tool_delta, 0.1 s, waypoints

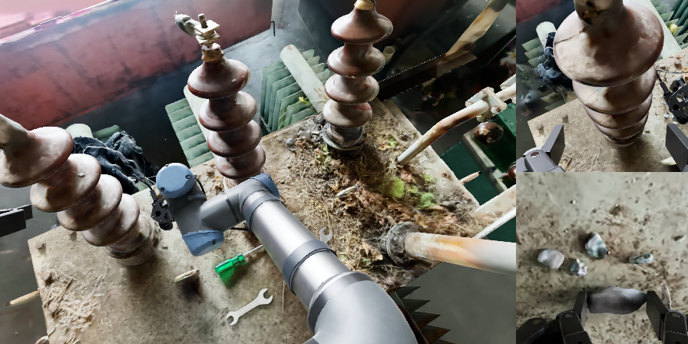R -162 843 210, 0 100 0, -45 0 89, 54. L -393 425 110, -4 87 48, 100 2 4, 87. Camera 857, 2 92 39, 100 -2 0

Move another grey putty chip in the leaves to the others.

R500499502500500500511 L500500500500500500501
